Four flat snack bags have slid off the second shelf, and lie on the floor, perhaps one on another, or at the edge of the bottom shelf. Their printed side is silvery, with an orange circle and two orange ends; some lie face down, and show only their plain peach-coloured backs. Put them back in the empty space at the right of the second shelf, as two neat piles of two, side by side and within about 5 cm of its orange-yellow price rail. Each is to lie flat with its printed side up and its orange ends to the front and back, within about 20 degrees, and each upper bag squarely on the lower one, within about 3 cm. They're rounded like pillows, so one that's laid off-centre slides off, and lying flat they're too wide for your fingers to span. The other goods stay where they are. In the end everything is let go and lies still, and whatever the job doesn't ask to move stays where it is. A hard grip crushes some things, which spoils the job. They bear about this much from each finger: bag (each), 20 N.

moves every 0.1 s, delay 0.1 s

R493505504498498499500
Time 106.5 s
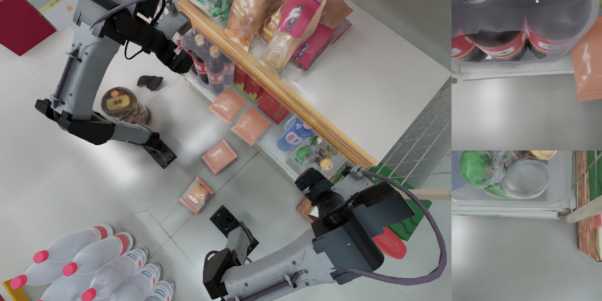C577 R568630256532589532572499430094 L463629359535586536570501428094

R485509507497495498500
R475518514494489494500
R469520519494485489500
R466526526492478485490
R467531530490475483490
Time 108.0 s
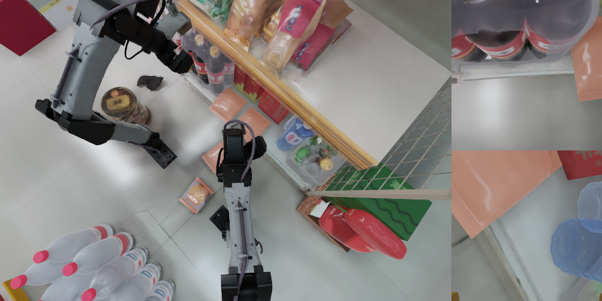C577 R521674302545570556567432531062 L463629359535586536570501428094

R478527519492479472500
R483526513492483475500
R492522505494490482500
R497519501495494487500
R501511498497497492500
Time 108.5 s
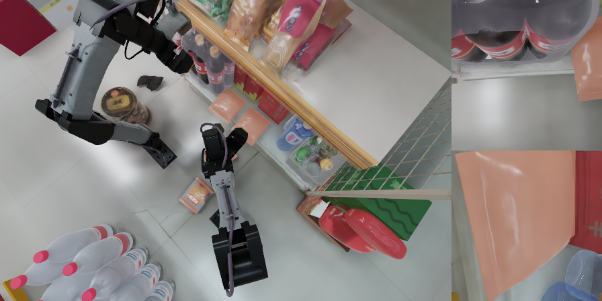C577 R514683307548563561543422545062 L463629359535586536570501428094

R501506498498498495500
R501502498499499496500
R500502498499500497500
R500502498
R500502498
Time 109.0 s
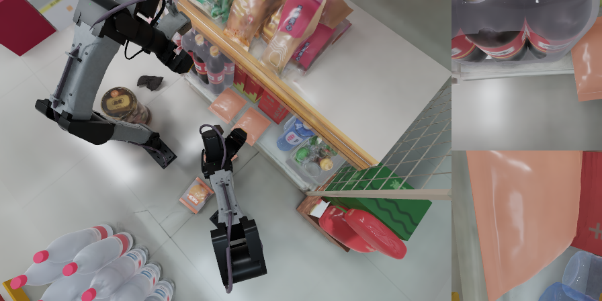C577 R514684307550562561540421547062 L463629359535586536570501428094

R500502498
R500502499
hold
hold
hold
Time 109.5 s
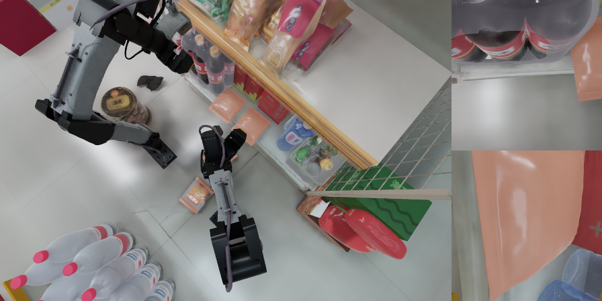C577 R515684307551561560539421547062 L463629359535586536570501428094

hold
R502505502
R504509504500499500500
R507517506499498500500
R509522507498497500500
R512524507497497500500
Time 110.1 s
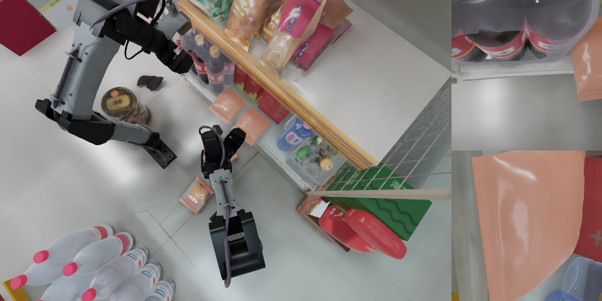C577 R515688309550559563538419545062 L463629359535586536570501428094

R512524506497497500500
R510520506497498501500
R508518506497498501500
R510510510
R512504513
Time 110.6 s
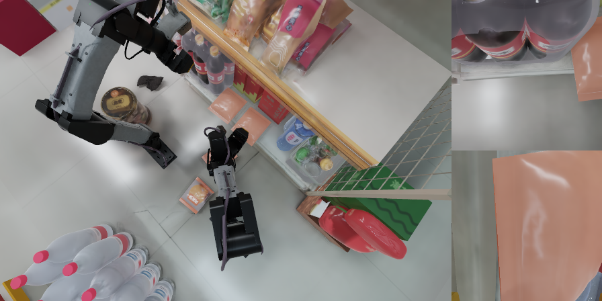C577 R518696312549560563536420548062 L463629359535586536570501428094

R517498520
R519490530
R519488537503507502500
R517489538503514502500
R520493534503512502500
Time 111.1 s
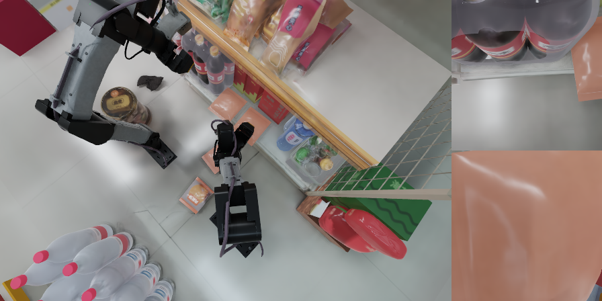C577 R525697321553563557539422550062 L463629359535586536570501428094

R526491530505510502500
R527490524505506502500
R523491521504504501500
R514493515504501501495
R508492513504500500495
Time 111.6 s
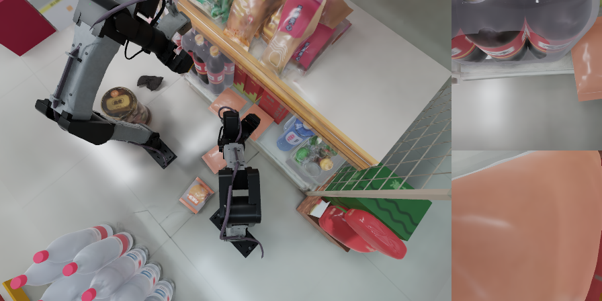C577 R531697327557562555542421545060 L463629359535586536570501428094

R506488510508500497494
R507487508510501493494
R507489504510502491494
R507492499507502490494
R506495497504502491494
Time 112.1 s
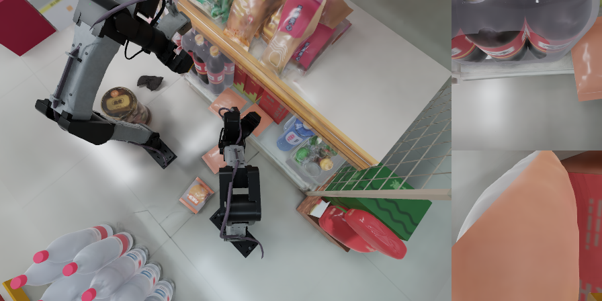C577 R533693331560549563537413533049 L463629359535586536570501428094

R505496497503502492494
R505496499501502495494
R505497499500502497494
R503491499500502498494
R502486498501502499494
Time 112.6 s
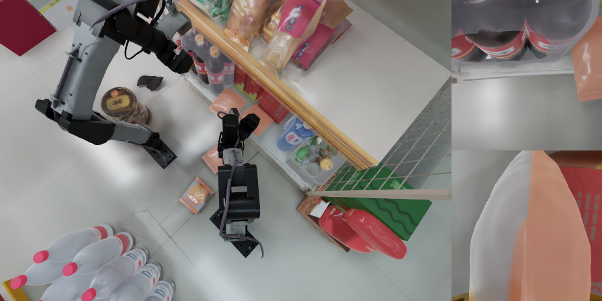C577 R533694330563545563531411533039 L463629359535586536570501428094

R499473496501502499494
R497459496503501499494
R495446499507501500494
R495442501509501501494
R498454503509502501494
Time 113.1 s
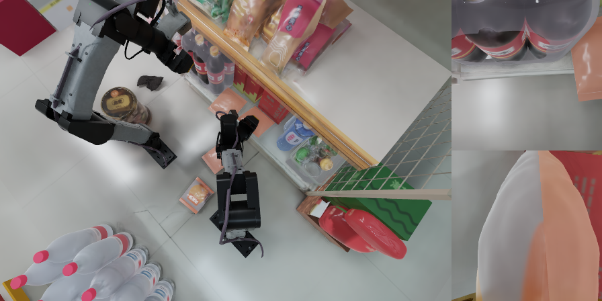C577 R531688325563548560529413539034 L463629359535586536570501428094

R500463507510502501495
R501470509509502501495
R501472508509502501507
R501472508509502501500
R501472509509502501500
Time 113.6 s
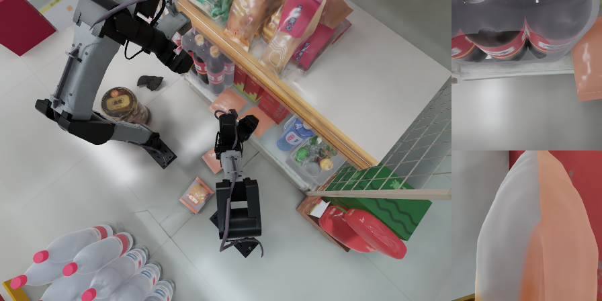C577 R531685325564547561530412537033 L463629359535586536570501428094

R500474508508502501500
R500482505505501501500
R500493501
hold
R500502500
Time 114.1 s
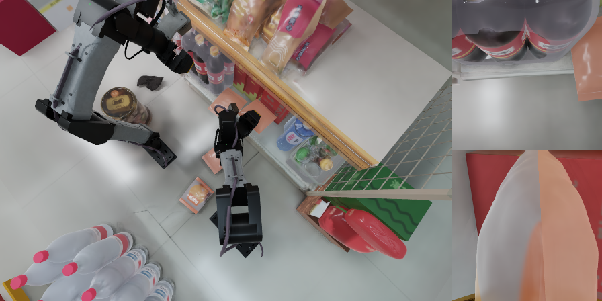C577 R531678327564543563531410530033 L463629359535586536570501428094

R500502500
hold
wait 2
R495495496501499502500
R491488492502499504500
R485473485507497511500
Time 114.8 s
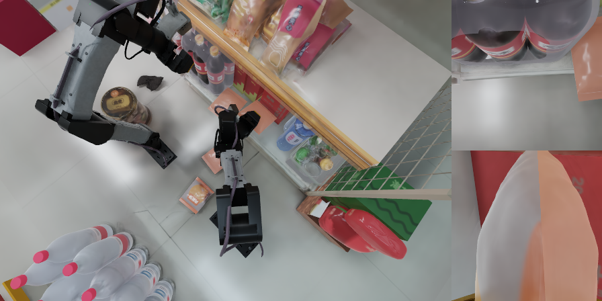C577 R530677325563545563532411532033 L463629359535586536570501428094

R481461481512496518500
R479454475518495527500
R478457470519495534500
R478462467520495539500
R478465467520496543500
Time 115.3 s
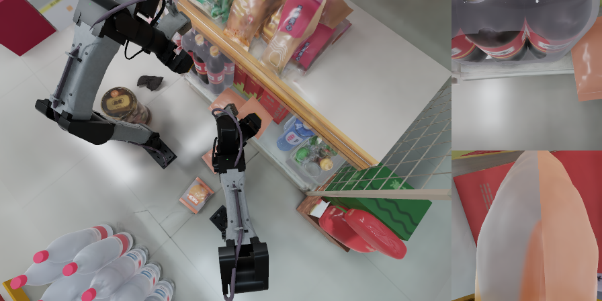C577 R523652314544547577561422513033 L463629359535586536570501428094

R482465467521498545500
R486464468521500546500
R491460472522503546500
R495456476522505546500
R502450483524509546500
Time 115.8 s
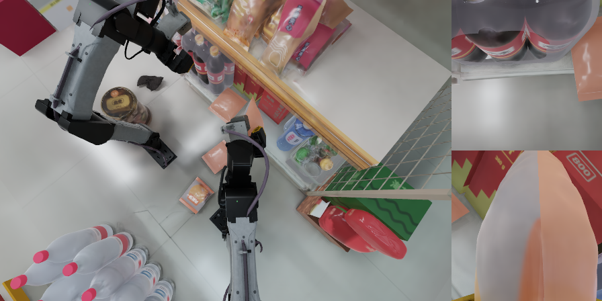C577 R522636300526543587591459493033 L463629359535586536570501428094

R506444486525511545500
R513446489525513545500
R518449492524514544500
R524454496523516544500
R528458499522516544500
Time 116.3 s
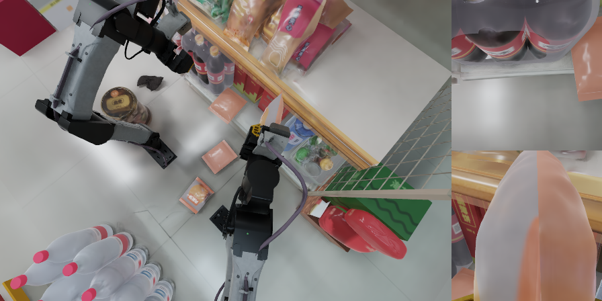C577 R531609293530523592591523465033 L463629359535586536570501428094

R535465504522517544500
R540472508521518544500
R547479513520519543500
R552482514520519543500
R560492515519520541500
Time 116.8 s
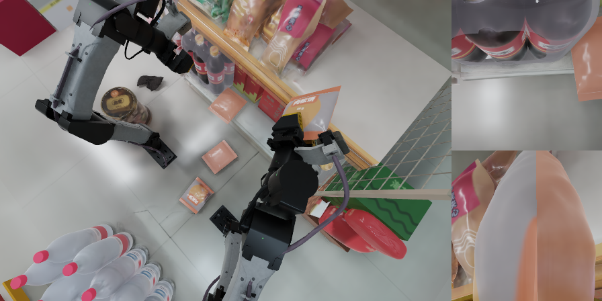C577 R551595295548518586552573456033 L463629359535586536570501428094

R565499516518521540500
R570510517515521539500
R573516516514521537500
R570523513513519532500
R565526511512517528500
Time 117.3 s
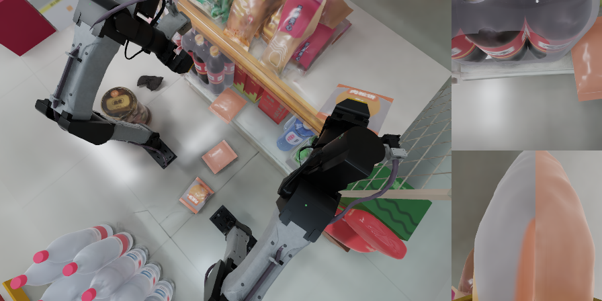C577 R577597299563528573504592461033 L463629359535586536570501428094

R553527510509513523500
R545526509507510518500
R531523509505506512500
R523520509503503508500
R515519509502501505500
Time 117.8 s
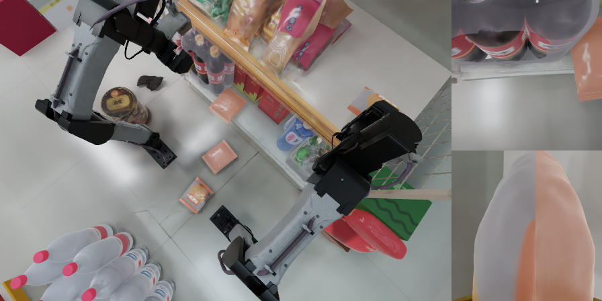C577 R593606301567537565478593469033 L463629359535586536570501428094

R512519508
R511524507
R510534507497499503500
R509535505496498503500
R508529504497498503500
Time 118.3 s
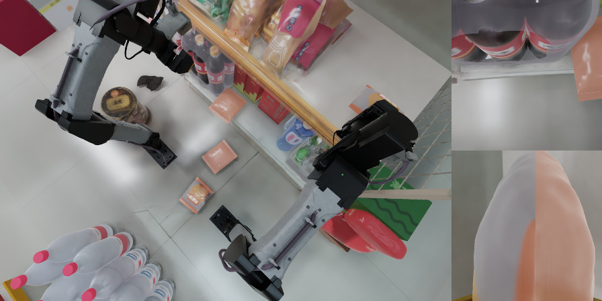C577 R595609303567535565478594472033 L463629359535586536570501428094

R506523503497498502500
R505519502498498502500
R505517502498498502500
R505516502498498502500
R505515502498499501500
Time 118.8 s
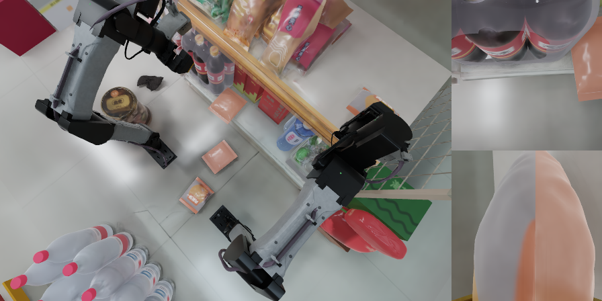C577 R595611303567536565477593472033 L463629359535586536570501428094

R505515502498499501500
R504514501497499502500
R503510501
R502507502
R501506503
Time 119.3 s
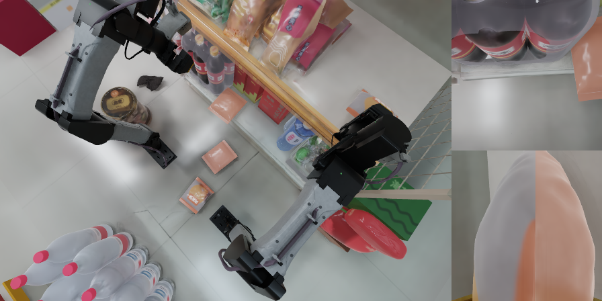C577 R596613303566537566477593472033 L463629359535586536570501428094

R501505502
R500503501
hold
hold
R501499501497500503514
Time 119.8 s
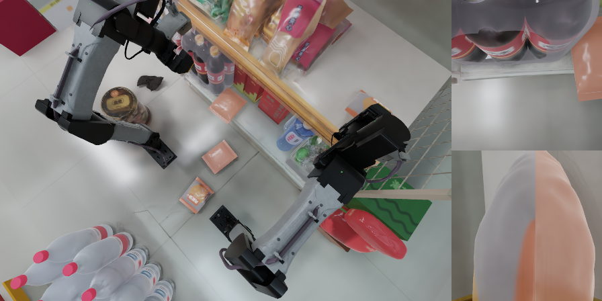C577 R596614303566538565476593470033 L463629359535586536570501428094

R502497502494500505514
R505493506494500506522
R507493507494500506515
R506497507494500507507
R505501506494500507500
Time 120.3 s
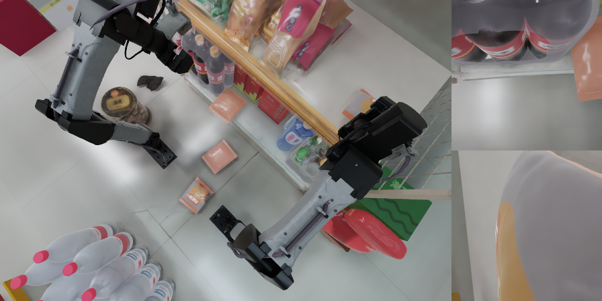C577 R597614304561552560467585460061 L463629359535586536570501428094

R504502505494500507500
R504503504494500507500
R501501502496500505500
R499500499498500504500
R496495496498501503500
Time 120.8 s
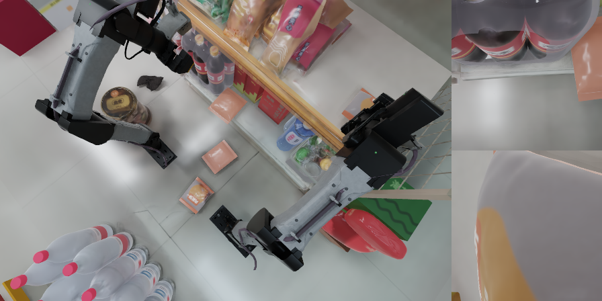C577 R597616304555563555459577452061 L463629359535586536570501428094

R494491494498501503500
R491486492499501502500
R488483489500501501500
R481482485
R475482481
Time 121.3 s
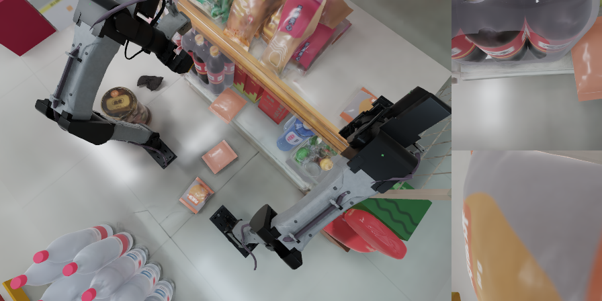C577 R593614300551569552456572447061 L463629359535586536570501428094

R463475472
R453469463
R458468469503502498500
R466475475503502498500
R482487486502503499500
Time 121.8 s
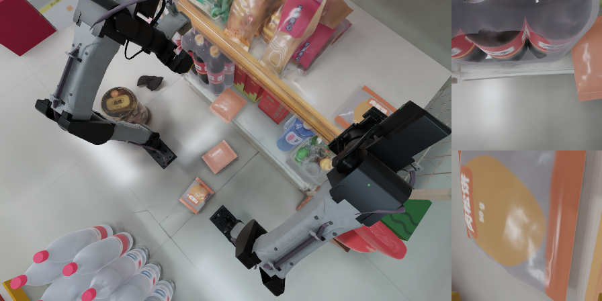C577 R580605289551568553457574448061 L463629359535586536570501428094

R490495493
R494500495
R495500496
R495498496
R495496496
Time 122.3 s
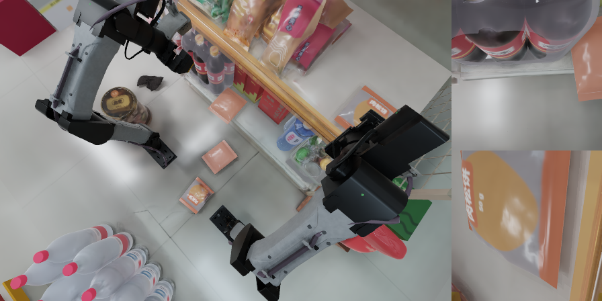C577 R579605288552568552456574449061 L463629359535586536570501428094

R495496496
R497497496
R498499498
hold
hold
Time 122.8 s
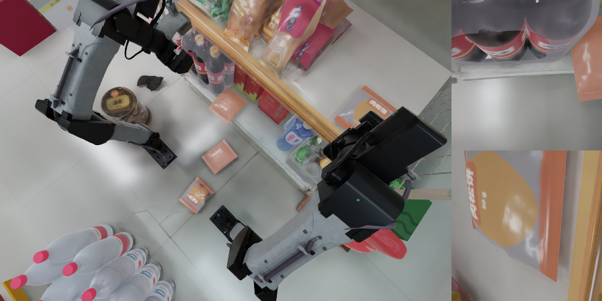C577 R577604287553567552455574450061 L463629359535586536570501428094

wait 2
R495504503496495498500
R489508506493491496500
R479513510487483492500
R472514513483477487500
R466517516479470482500
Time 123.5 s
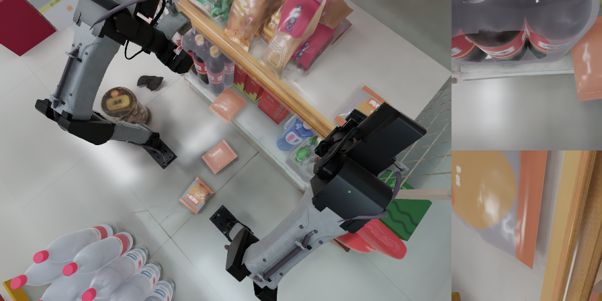C577 R570609290548571551466569436061 L463629359535586536570501428094

R463520517477466478500
R463523518475464475500
R464524518475463473500
R465526518475462472500
R465527518476462471500
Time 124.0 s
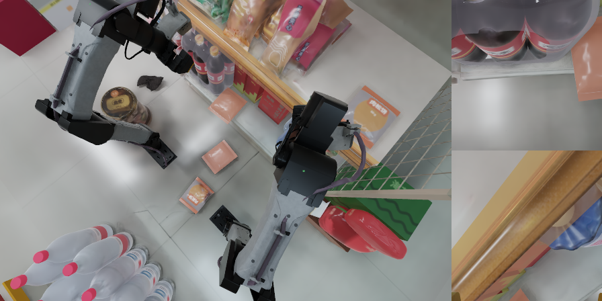C577 R552621299542575552520548415061 L463629359535586536570501428094

R466528519476462471500
R466528519477463470500
R467530520478463469500
R467532520479464469500
R467534520479465469500
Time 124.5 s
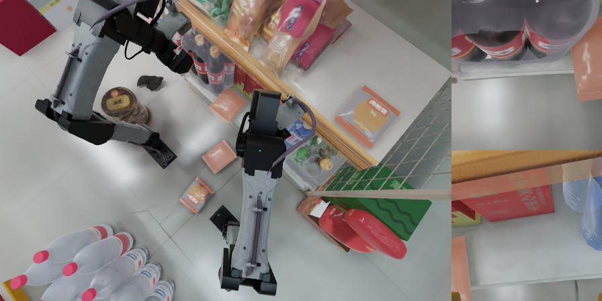C577 R533635308541575553572509431061 L463629359535586536570501428094

R467536522480465468500
R467541524479465468500
R467548525478466467500
R466551525478466467500
R466549524478466466500
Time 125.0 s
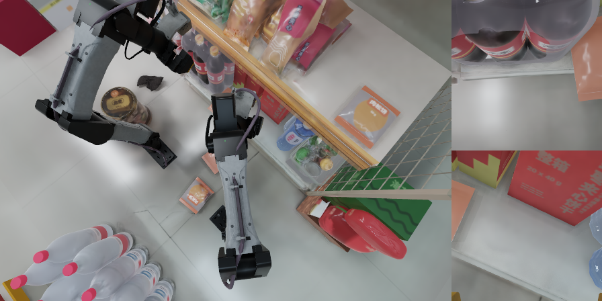C577 R516651318542570557591467474061 L463629359535586536570501428094

R466547523479466466500
R466546523480465466500
R465545522481464466500
R465544521482464465500
R467542518483466466500
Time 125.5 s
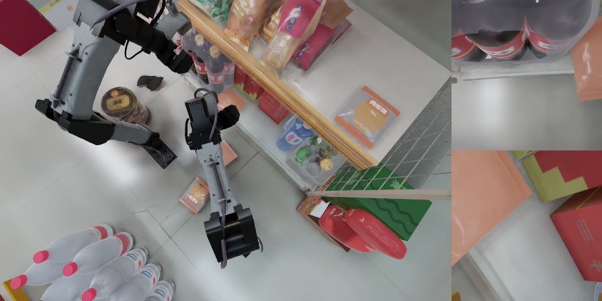C577 R499667327540565565572434521061 L463629359535586536570501428094

R470540515484468468500
R476537512486473472500
R481535510488477476500
R488531507491484482500
R494529504493489487500
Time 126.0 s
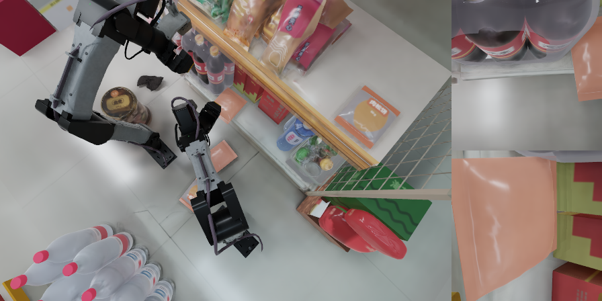C577 R487679332536561571537421549061 L463629359535586536570501428094

R498521502495494492500
R500515501496497495500
R500511501497498497500
R499511501497499498500
R499511502498499498500
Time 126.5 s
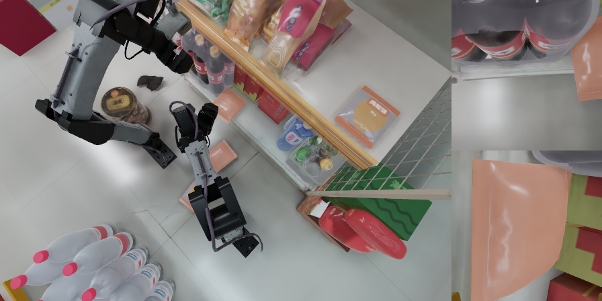C577 R487681332536561571530420553061 L463629359535586536570501428094

R499510502
R500509501
R500505501
R500502501
hold
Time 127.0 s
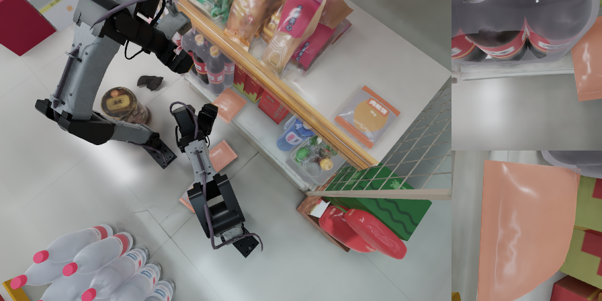C577 R487684332537561570528421554061 L463629359535586536570501428094

hold
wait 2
R502505502
R503510504
R506518506
R509523507498499500500
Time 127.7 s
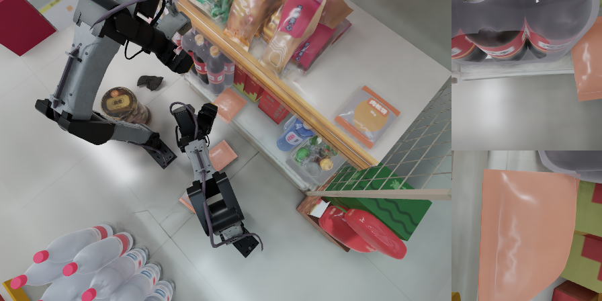C577 R486686334536560571528420553061 L463629359535586536570501428094

R510525507
R512524508
R511521507
R510519507
R511511508
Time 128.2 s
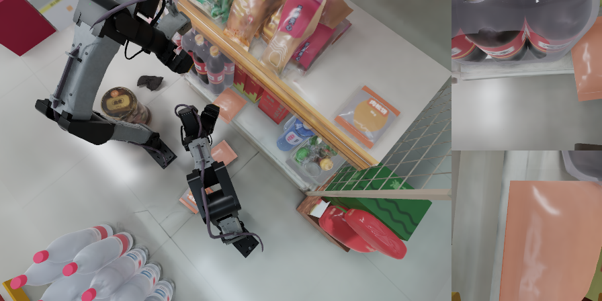C577 R489695337536560571527420554061 L463629359535586536570501428094

R514505511
R517499517
R519493524
R517490531502503502500
R515489532502506502500
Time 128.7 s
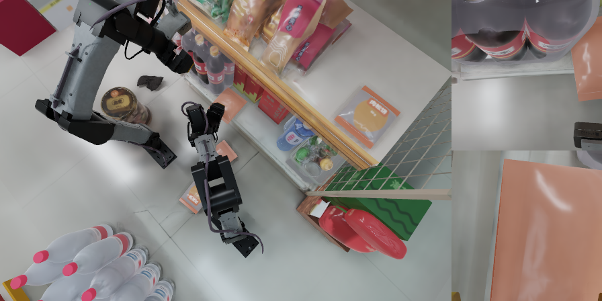C577 R495696342538561569527421555061 L463629359535586536570501428094

R514492531501508502500
R518493530502510502500
R523491529503508502500
R526489527504506502500
R524490522503504501500
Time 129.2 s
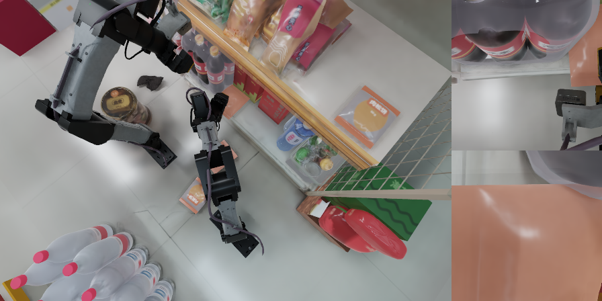C577 R500697353543562566532422553061 L463629359535586536570501428094

R520491519502502501500
R514491514503501500495
R509491510503501500495
R508488509507501496494
R508485508510501493494
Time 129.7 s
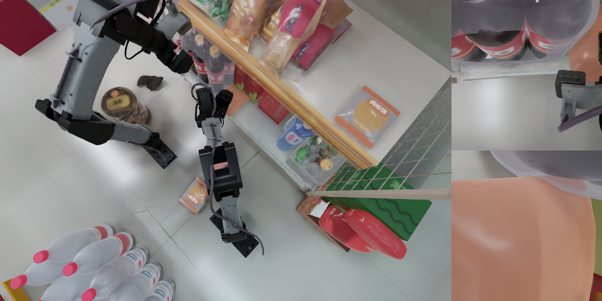C577 R503696356543560567531420551055 L463629359535586536570501428094

R509487504510502491494
R509489499508503489494
R509490498506503490494
R507492498504502491494
R506494498502502494494
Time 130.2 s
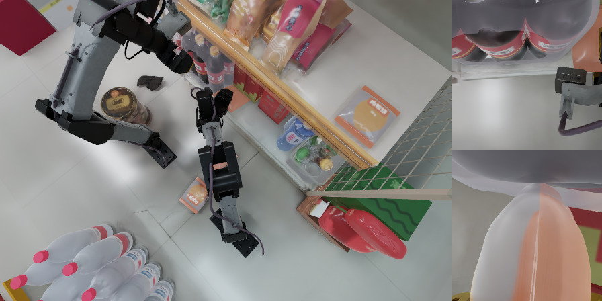C577 R504693358549546574523411540043 L463629359535586536570501428094

R506495499501502496494
R505490498500502497494
R503484497501502498494
R501472495501502498494
R498459494502502499494
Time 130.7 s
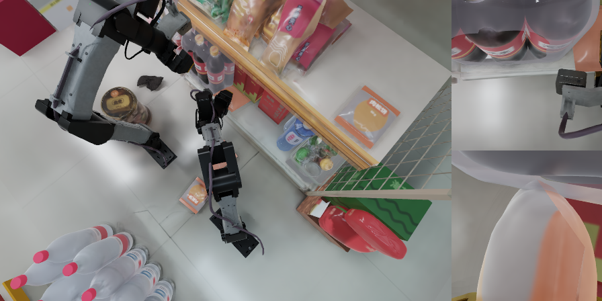C577 R505695356550547572521412543038 L463629359535586536570501428094

R496446495504502500494
R494437498507501501494
R495442503510501502495
R497448506511502503495
R499457507510502503507
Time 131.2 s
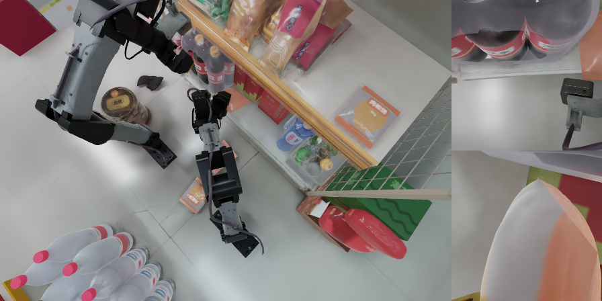C577 R503689353551549571518413547035 L463629359535586536570501428094

R500460507510502503500
R500460507510502503500
R500460507510502503500
R500463506509502503500
R500473504506501502500
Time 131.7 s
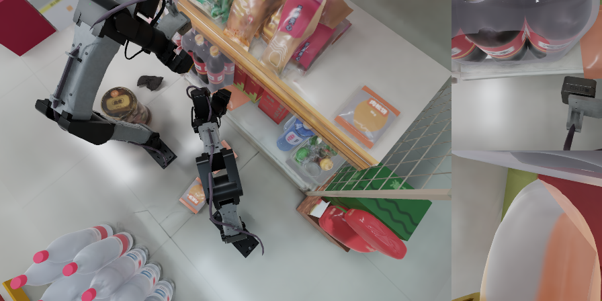C577 R503682355551545573520411541034 L463629359535586536570501428094

R500489501
R500503499
R500508499
R500507499
R500507500
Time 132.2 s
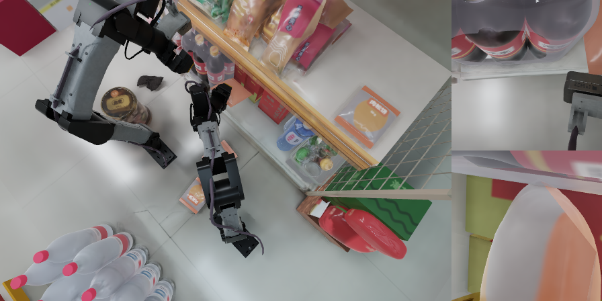C577 R503677355551544574522410538035 L463629359535586536570501428094

R500507500
R500507500
R500506500
R500507500
R500506500
R500506500
R500506500
R500506500
R500506500
R500506500
R500504500
R500502500
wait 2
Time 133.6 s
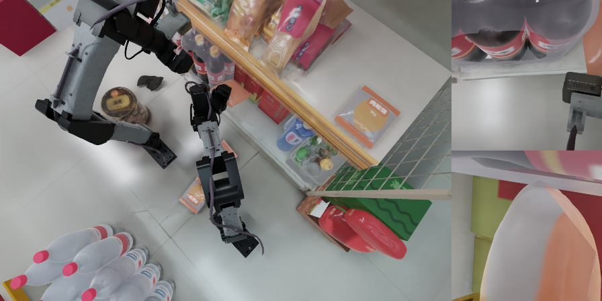C577 R503679355551545573521411539035 L463629359535586536570501428094

R497494493501501502500
R494487486502502505500
R494474475507505514500
R494458467513508522500
R498439461521512532500
R500430458526516539500
